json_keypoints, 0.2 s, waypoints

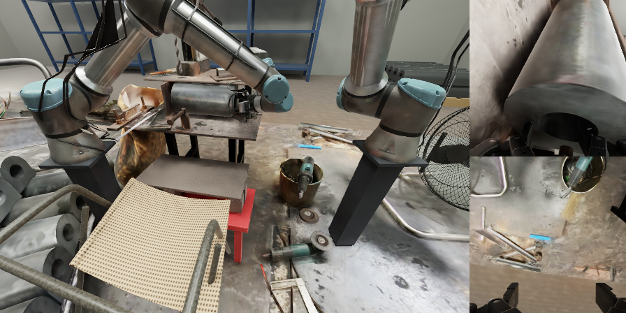R 372 -603 435, 50 -1 -87, 2 100 0, 88. L 354 -12 66, 79 55 -28, 23 15 96, 57. Camera -557 5 368, 83 -1 -56, -1 -100 0
{"right": {"points": [311.8, -601.8, 539.2, 370.6, -656.5, 435.1, 372.7, -548.9, 435.3]}, "left": {"points": [258.8, -77.3, 99.6, 362.5, -5.9, 102.9, 344.7, -17.8, 29.3]}}

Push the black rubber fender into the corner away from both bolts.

{"left": {"points": [259.2, -78.1, 100.3, 362.5, -5.9, 105.2, 345.0, -17.5, 30.5]}}
